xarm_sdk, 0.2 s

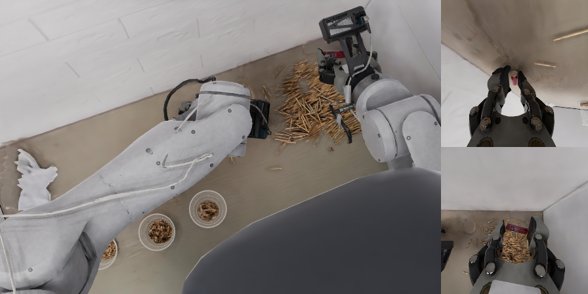R 428 -267 90, 76 0 -65, -1 -100 -1, 48. L 408 10 13, 26 14 -96, -88 44 -17, 13. Camera 192 35 1024, 15 -6 -99, -35 -94 0
right.set_servo_cartesian([427.6, -267.2, 89.9, -179.4, -49.6, -1.1])
right.set_gripper_position(335)
left.set_servo_cartesian([407.5, 10.1, 12.7, -169.7, 13.6, -113.8])
left.set_gripper_position(89)

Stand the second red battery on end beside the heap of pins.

right.set_servo_cartesian([427.5, -267.0, 89.8, -179.4, -49.6, -1.1])
right.set_gripper_position(289)
left.set_servo_cartesian([406.7, 11.0, 19.9, -169.7, 13.7, -113.8])
left.set_gripper_position(43)
